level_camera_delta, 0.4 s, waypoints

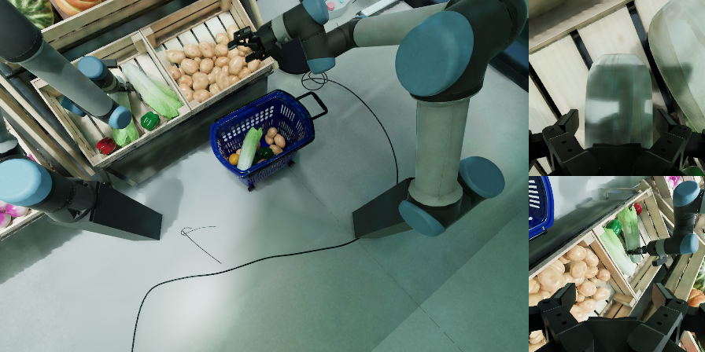R -83 703 678, -82 58 3, -57 -80 -20, 84. L -623 956 710, -24 91 34, 96 17 22, 85. Camera 1475, 0 94 33, 100 0 0

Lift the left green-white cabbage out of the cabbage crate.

R501500499500500500501 L498512504500500500496
